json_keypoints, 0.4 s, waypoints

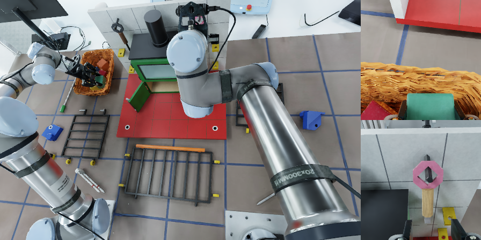R 669 -140 394, 77 -1 -64, 0 -100 1, 46. L 723 425 83, 9 -46 -88, -99 -16 -1, 50. Camera 160 -198 895, 37 18 -91, 7 -98 -16
{"right": {"points": [576.0, -138.4, 470.2, 668.8, -106.7, 393.6, 668.5, -172.4, 394.2]}, "left": {"points": [712.2, 480.3, 188.5, 688.2, 419.1, 82.2, 757.4, 430.3, 83.2]}}

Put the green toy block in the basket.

{"right": {"points": [575.9, -138.5, 470.2, 668.7, -106.6, 393.6, 668.5, -172.4, 394.3]}, "left": {"points": [712.6, 480.5, 183.9, 708.5, 422.5, 77.9, 737.2, 427.1, 78.3]}}
